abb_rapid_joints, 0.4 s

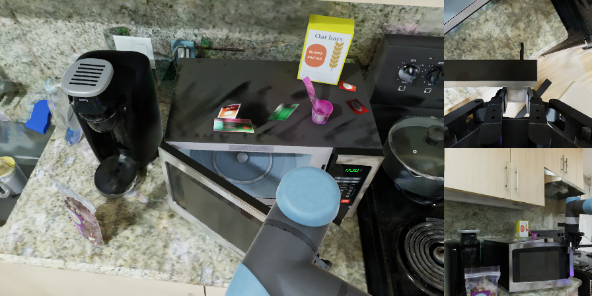R joints -227 -107 110 -101 -91 5, 368 -202 246, 9 -11 -99, -79 -61 0, 24. Camera 141 -5 920, 60 -16 -78, -26 -97 0
MoveAbsJ [-226.7,-107.2,110.2,-100.9,-90.9,5.3], vmax, fine, tool0;
g_MoveTo 23.7;

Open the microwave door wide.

MoveAbsJ [-218.3,-116.7,115.3,-95.4,-94.0,28.6], vmax, fine, tool0;
g_MoveTo 0.0;
